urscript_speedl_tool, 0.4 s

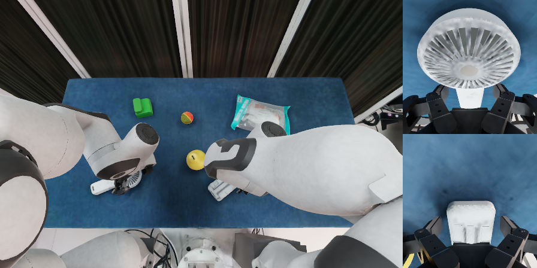R 98 838 147, -23 95 -19, 62 -1 -79, 85. L -319 833 142, -54 81 -24, 40 -1 -92, 66. Camera 857, 0 93 36, 100 1 0

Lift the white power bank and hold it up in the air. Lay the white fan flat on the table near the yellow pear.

speedl(in_tool([-0.001, -0.002, -0.001, 0.00, 0.00, 0.00]), a=5) # right
rq_move(0) # right
speedl(in_tool([-0.001, 0.001, -0.001, 0.00, 0.00, 0.00]), a=5) # left
rq_move(57) # left
